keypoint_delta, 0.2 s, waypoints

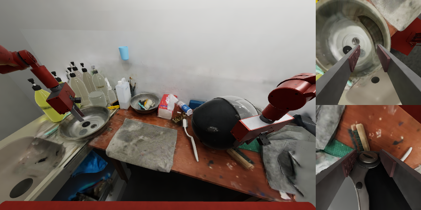R 365 410 269, 9 99 13, -97 12 -22, 47. L -403 396 412, 17 98 3, 45 -5 -89, 35. Base. Head 0 38. Camera 541, 0 61 79, 100 0 0

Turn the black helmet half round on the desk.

R468500496487503479528498508 L500500500498500504502500496 B500500500 E500499
